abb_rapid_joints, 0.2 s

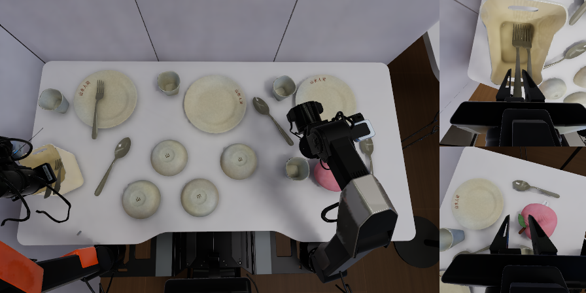R joints 17 114 -97 72 -42 88, 334 -347 139, 22 -67 -71, -95 -31 0, 34. L joints 26 94 -79 66 2 -3, 221 443 109, 13 7 -99, 48 -88 0, 23. Camera 152 -2 850, 23 -2 -97, 1 -100 2
T_ROB_R: MoveAbsJ [16.9,113.9,-96.8,71.7,-42.3,87.6], vmax, fine, tool0;
T_ROB_R: g_MoveTo 33.8;
T_ROB_L: MoveAbsJ [25.7,94.2,-79.0,65.8,1.8,-2.9], vmax, fine, tool0;
T_ROB_L: g_MoveTo 23.4;

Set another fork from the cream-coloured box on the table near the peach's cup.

T_ROB_R: g_MoveTo 34.1;
T_ROB_L: MoveAbsJ [25.7,93.9,-76.7,63.4,1.9,-2.9], vmax, fine, tool0;
T_ROB_L: g_MoveTo 23.8;
